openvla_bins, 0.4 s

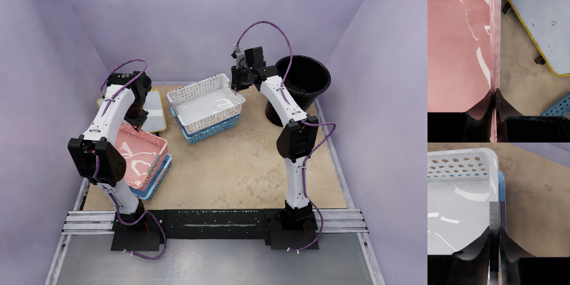R 91 -258 902, -42 -25 87, 89 -32 33, 11. L -311 -56 797, -48 38 79, 41 -70 58, 4. Camera 857, 0 -48 -87

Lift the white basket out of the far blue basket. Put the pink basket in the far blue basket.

149 165 108 127 131 135 0 151 97 142 127 152 174 0
